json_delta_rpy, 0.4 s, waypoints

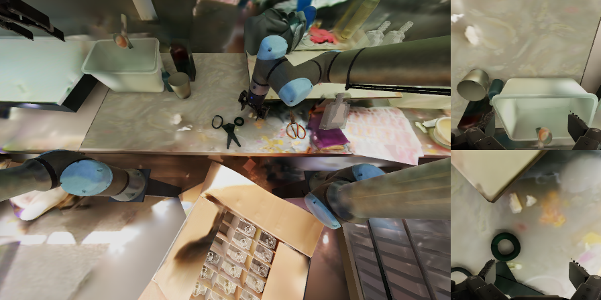R 342 -115 121, 4 3 -100, -66 -75 -5, 88. L 375 533 435, 50 0 -87, 1 100 1, 88. Camera -71 1 648, 38 1 -92, 1 -100 -1

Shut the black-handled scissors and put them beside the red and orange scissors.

{"right": {"position": {"x": -11.6, "y": 63.5, "z": -34.9}, "rotation": {"roll": -1.1, "pitch": 2.4, "yaw": 31.9}}}
